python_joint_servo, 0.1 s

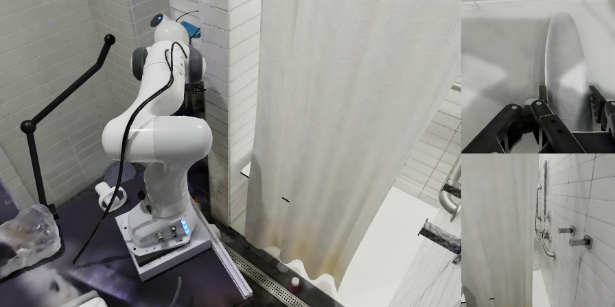R joints 61 76 4 -45 -46 136 -104, 467 751 481, 58 15 -80, 25 -97 0, 42. Camera -172 -637 1370, 36 62 -70, 86 -50 0
arm.servo_j([1.067, 1.319, 0.078, -0.779, -0.807, 2.376, -1.816])
arm.gripper.move(0.042)

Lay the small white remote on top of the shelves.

arm.servo_j([1.069, 1.319, 0.077, -0.777, -0.804, 2.372, -1.816])
arm.gripper.move(0.008)
